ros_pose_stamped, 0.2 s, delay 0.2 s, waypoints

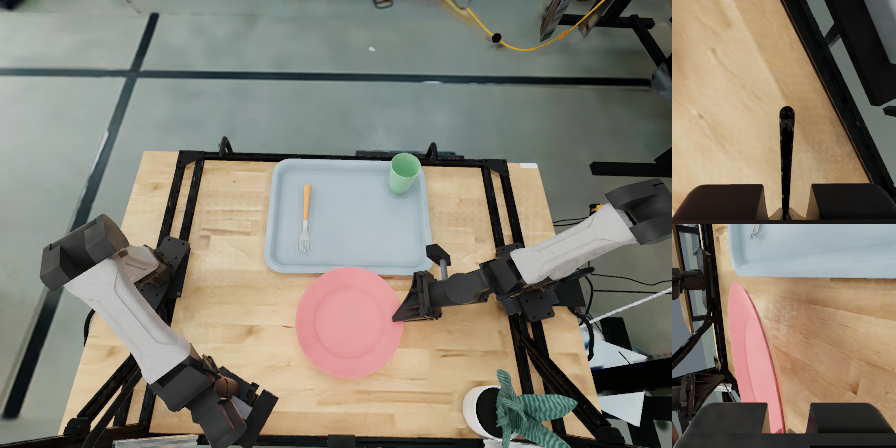R -112 -121 108, 0 82 -58, 1 -58 -82, 3. L -260 242 76, -10 -21 -97, -89 46 -1, 4. Camera -265 35 927, 43 -2 -90, 1 -100 2
right_pose: {position: {x: -0.1122, y: -0.1212, z: 0.1082}, orientation: {x: -0.888, y: -0.004, z: -0.003, w: 0.460}}
right_gripper: {position: 0.0033}
left_pose: {position: {x: -0.2605, y: 0.2425, z: 0.0761}, orientation: {x: 0.516, y: -0.848, z: 0.065, w: 0.099}}
left_gripper: {position: 0.0038}

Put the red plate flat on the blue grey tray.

right_pose: {position: {x: -0.1134, y: -0.1180, z: 0.1130}, orientation: {x: -0.884, y: 0.001, z: 0.000, w: 0.467}}
right_gripper: {position: 0.0000}
left_pose: {position: {x: -0.2602, y: 0.2417, z: 0.0752}, orientation: {x: 0.518, y: -0.847, z: 0.069, w: 0.103}}
left_gripper: {position: 0.0000}
